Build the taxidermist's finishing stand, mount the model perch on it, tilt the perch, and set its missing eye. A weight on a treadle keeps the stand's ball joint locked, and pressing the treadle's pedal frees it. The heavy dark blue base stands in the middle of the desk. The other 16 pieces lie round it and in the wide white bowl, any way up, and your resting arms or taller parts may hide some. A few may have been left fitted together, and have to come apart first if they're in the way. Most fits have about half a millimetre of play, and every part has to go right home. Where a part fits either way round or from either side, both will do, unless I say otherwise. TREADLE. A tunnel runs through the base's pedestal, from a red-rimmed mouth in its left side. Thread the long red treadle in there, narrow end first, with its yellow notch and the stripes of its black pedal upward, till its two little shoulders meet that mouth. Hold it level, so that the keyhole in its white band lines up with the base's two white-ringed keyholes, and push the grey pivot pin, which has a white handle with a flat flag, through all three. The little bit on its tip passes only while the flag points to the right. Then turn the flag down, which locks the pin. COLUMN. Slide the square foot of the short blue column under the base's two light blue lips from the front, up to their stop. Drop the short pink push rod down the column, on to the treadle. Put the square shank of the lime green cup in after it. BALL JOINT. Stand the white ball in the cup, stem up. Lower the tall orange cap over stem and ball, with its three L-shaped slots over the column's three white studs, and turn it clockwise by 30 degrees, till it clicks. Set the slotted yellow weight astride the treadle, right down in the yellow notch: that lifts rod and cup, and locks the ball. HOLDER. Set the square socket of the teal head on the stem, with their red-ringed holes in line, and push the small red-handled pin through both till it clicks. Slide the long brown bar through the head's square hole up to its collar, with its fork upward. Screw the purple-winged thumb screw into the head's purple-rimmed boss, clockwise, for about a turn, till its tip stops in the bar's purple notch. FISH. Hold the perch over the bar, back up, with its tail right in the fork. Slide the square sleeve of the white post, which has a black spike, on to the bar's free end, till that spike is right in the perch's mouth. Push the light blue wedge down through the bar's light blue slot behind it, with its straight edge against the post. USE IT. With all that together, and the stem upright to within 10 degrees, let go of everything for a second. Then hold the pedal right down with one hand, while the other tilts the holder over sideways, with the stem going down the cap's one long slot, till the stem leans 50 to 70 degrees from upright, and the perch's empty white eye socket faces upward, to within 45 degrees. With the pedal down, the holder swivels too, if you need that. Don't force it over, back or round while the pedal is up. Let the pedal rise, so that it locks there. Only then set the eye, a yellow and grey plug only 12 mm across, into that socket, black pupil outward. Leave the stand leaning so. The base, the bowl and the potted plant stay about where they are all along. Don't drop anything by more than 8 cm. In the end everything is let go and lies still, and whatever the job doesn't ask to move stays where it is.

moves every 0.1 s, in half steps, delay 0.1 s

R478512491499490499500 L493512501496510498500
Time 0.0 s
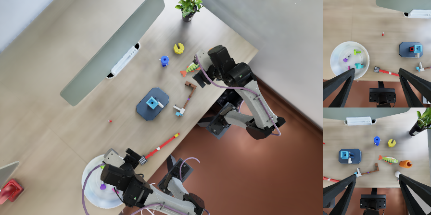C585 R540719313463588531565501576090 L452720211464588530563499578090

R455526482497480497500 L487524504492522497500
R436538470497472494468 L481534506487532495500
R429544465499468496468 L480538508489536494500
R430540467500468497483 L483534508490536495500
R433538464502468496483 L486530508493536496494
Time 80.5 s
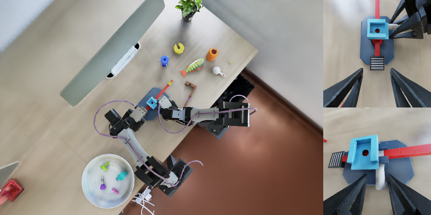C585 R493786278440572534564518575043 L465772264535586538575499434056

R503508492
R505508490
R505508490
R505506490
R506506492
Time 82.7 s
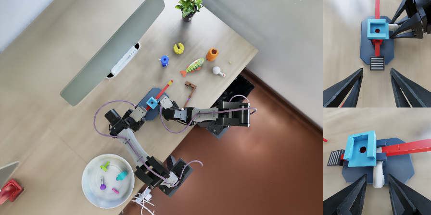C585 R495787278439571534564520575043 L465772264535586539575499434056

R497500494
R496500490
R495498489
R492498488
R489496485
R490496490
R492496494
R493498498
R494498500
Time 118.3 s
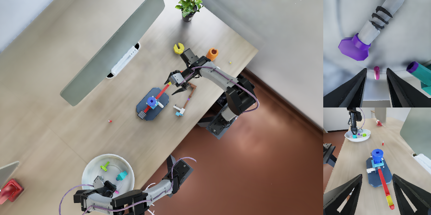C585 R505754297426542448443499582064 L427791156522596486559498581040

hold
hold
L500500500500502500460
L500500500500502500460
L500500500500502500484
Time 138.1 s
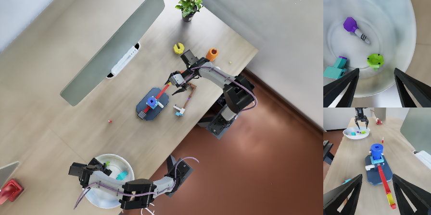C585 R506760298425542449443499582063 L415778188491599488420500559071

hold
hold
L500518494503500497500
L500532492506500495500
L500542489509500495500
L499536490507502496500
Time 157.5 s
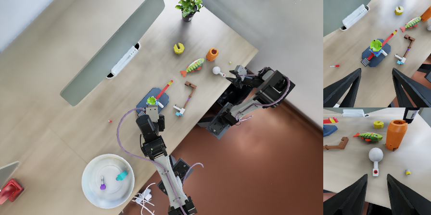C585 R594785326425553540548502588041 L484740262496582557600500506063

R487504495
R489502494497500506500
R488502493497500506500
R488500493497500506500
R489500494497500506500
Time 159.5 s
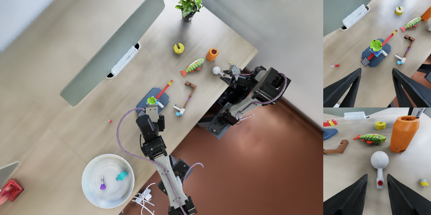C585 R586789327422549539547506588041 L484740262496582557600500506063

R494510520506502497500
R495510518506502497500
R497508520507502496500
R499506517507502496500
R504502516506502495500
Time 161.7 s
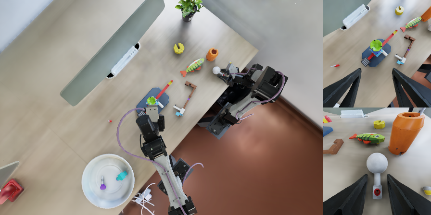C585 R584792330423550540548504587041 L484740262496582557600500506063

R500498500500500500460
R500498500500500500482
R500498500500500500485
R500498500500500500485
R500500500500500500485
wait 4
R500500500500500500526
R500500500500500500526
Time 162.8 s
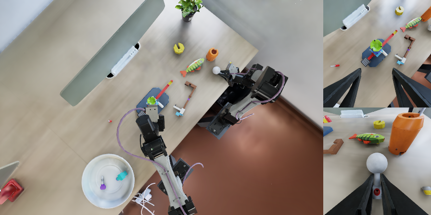C585 R584791330423550541548503587019 L484740262496582557600500506063

R500500500500500500521
hold
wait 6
R520488489
R539478480
R550470472494500500500
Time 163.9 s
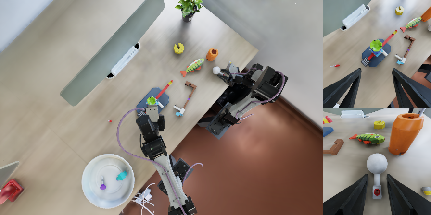C585 R585791330423549540548503588039 L484740262496582557600500506063

R549472465489500500500
R531478460486496502500
R518482458486494502500
R516484458486494502500
R503494468491494503500
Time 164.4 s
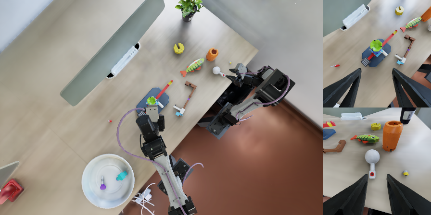C585 R595785328424550541550505586039 L484740262496582557600500506063

R492502477496494501500
R482508484500494500500
R481512488503496500500
R479514492
R482510498504498499500
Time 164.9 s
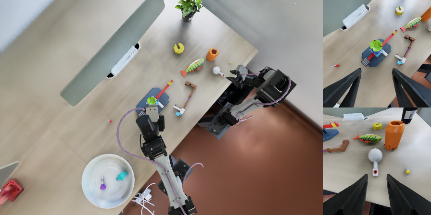C585 R595785326424551540549506587039 L484740262496582557600500506063

R489506500
R493504498
R494502497
R493502496
R492502494
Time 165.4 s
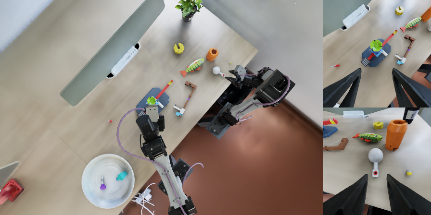C585 R594786326424551540548503588039 L484740262496582557600500506063

R493500496
R496500498
hold
hold
hold
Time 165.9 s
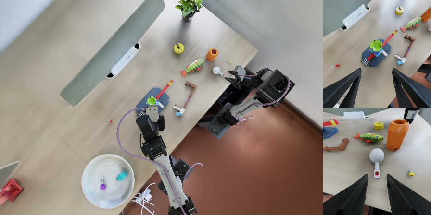C585 R593786326424550540548503587039 L484740262496582557600500506063

hold
R484508507503500497500
R474512513506500495500
R470514517507500493500
R481514523507502493500
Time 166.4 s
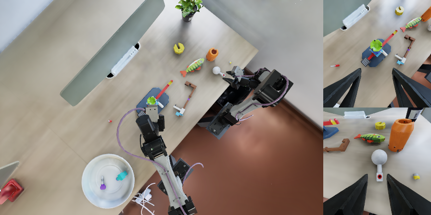C585 R588787325423551539547503588039 L484740262496582557600500506063

R492512527506504495500
R495512524504504496500
R495510521504502496500
R495510518
R494510517
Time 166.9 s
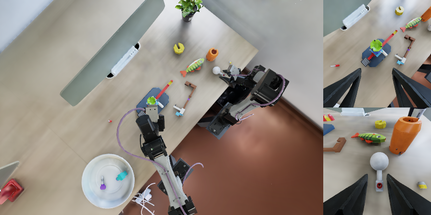C585 R585789328425552541548500588039 L484740262496582557600500506063

R494510514
R497508511
R500506508
R504504507
R503504506
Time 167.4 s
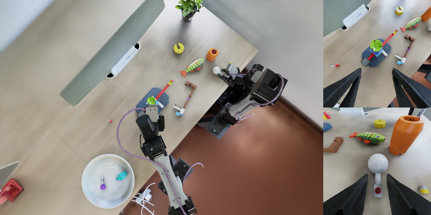C585 R584790330425552541548499588039 L484740262496582557600500506063

R501504504
R501504504
R501504501
hold
hold
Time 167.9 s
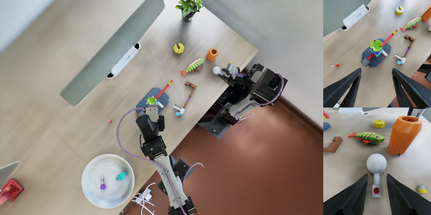C585 R585790330426552542548498588039 L484740262496582557600500506063

hold
hold
hold
R500500500500500500460
R501500501500500500460
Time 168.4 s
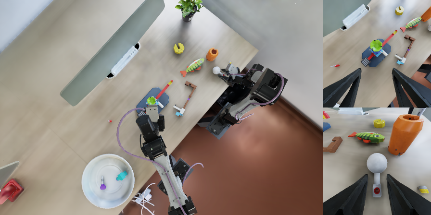C585 R585791330425552542548499588018 L484740262496582557600500506063

R501500501500500500482
R501500501500500500485
R501500501500500500485
R501500501500500500485
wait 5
R500500500500500500525
R500500500500500500525
R500500500500500500521
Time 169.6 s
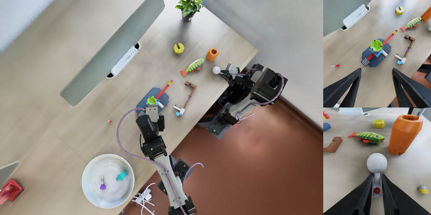C585 R585791330425552542548499588028 L484740262496582557600500506063

hold
hold
hold
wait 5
R500500500500500500460
R500500500500500500460
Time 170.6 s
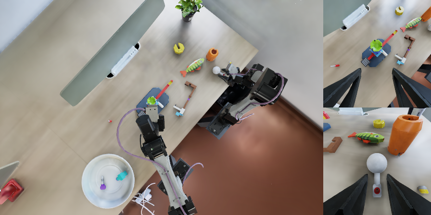C585 R585791330425552542548499588028 L484740262496582557600500506063

R500500500500500500483
R500500500500500500485
R500500500500500500485
R500500500500500500485
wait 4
R500474500
R499450501
R478432509484502507490
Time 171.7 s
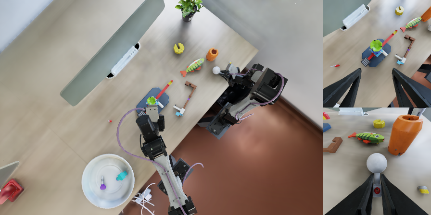C585 R584789330425551541548500588015 L484740262496582557600500506063

R461424517471502510490
R443436518456504517490
R436450511444506519490
R436458505439510516490
R436460505439512513490
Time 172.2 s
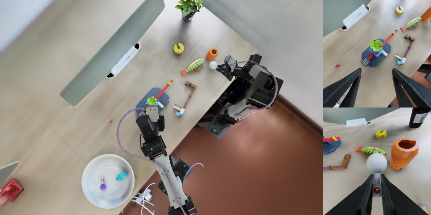C585 R576779335420552531546518587015 L484740262496582557600500506063

R435460503440514509490
R435458503440514506490
R433456502440514504490
R432456501442516502490
R431456493442516499490
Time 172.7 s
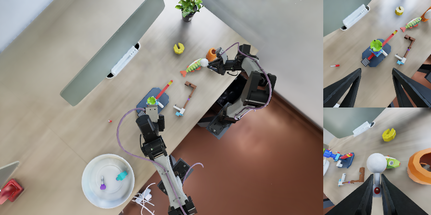C585 R559772336417554512546554571015 L484740262496582557600500506063

R431456491442516497490
R430452489445516494490
R428450488446516493490
R427450481447518490490
R430450478448518488490
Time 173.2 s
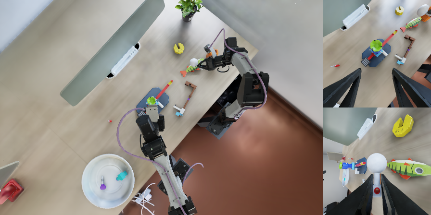C585 R545766333418557497549573548015 L484740262496582557600500506063

R455460484464516490490
R457458483466516488490
R450456478464516485490
R458458484475512488490
R450454476472512488490
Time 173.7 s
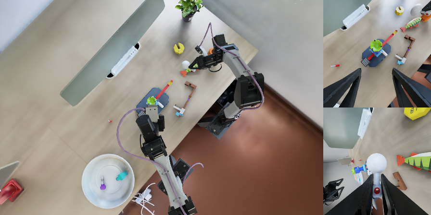C585 R533761329421559485556580522015 L484740262496582557600500506063

R451454471468516486490
R461458479476514486490
R451452471475512485490
R453450467472514482490
R460454472478512485490
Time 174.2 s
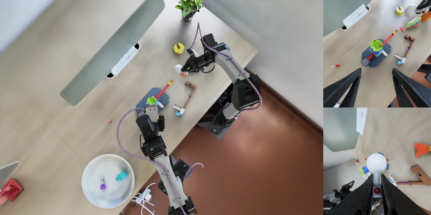C585 R522755322425561474563578500015 L484740262496582557600500506063

R457454466476514484490
R457452460474516481490
R463454466479514484490
R459450459478514482490
R460448455477516481490
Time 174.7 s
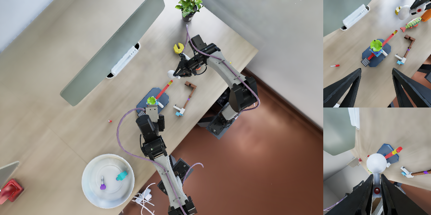C585 R512750313430562465570569481015 L484740262496582557600500506063

R466452461481516482490
R463450455479516481490
R463450452477518478490
R470454459482516481490
R468452454481516480490
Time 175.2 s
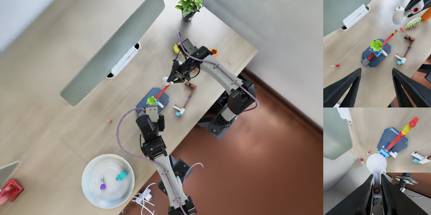C585 R504745304435563458576556467015 L484740262496582557600500506063

R469454449478518474490
R473458459484516480490
R468460454482516475490
R466468452477520470490
R472474464482516475490
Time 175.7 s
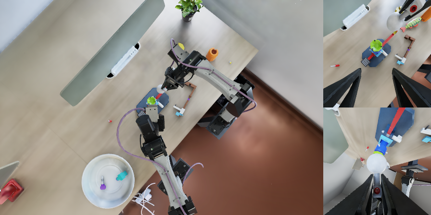C585 R497737293441565451580539455015 L484740262496582557600500506063

R466484466480518472490
R464492470477520467490
R453496473479520465490
R451498471481518468490
R469502485488516476490
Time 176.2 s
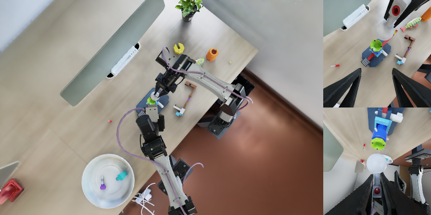C585 R488734284449566445581517445015 L484740262496582557600500506063

R479508492492514477490
R483510497495512480490
R479512495496510481490
R485510495499508487490
R492512500502506490490
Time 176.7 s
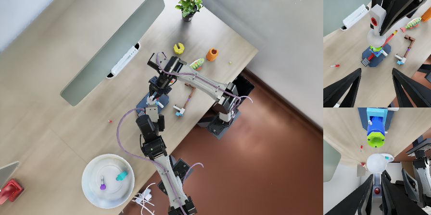C585 R483736281454567441579500439015 L484740262496582557600500506063

R496512504503506494490
R496518507506504497490
R494524505506504497490
R496528504506502497490
R496520504507502499490
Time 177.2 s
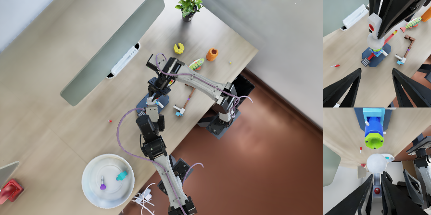C585 R483738280455567441578498437015 L484740262496582557600500506063

R494514505508502500490
R494510505508502500490
R497508506508502500490
R497508506507500499490
R498508504507500499490
